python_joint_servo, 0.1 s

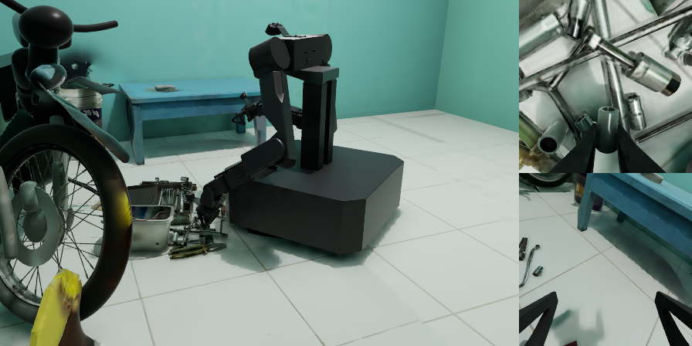R joints 4 12 3 -105 5 3 32, 558 -238 336, 93 -1 -36, 10 -95 29, 99. L joints -24 -24 7 76 26 -8 -43, 282 406 55, 25 0 -97, 9 -100 2, 20. Torso joints 320. Base. Camera -770 1704 879, 49 -80 -34, -85 -53 0
right.servo_j([0.064, 0.202, 0.055, -1.837, 0.093, 0.052, 0.565])
right.gripper.move(0.099)
left.servo_j([-0.414, -0.416, 0.131, 1.334, 0.453, -0.145, -0.745])
left.gripper.move(0.020)
torso.move(0.320)
base.move(0.000, 0.000, 0.000)

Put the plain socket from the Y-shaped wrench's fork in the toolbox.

left.servo_j([-0.426, -0.463, 0.124, 1.409, 0.453, -0.197, -0.777])
left.gripper.move(0.000)
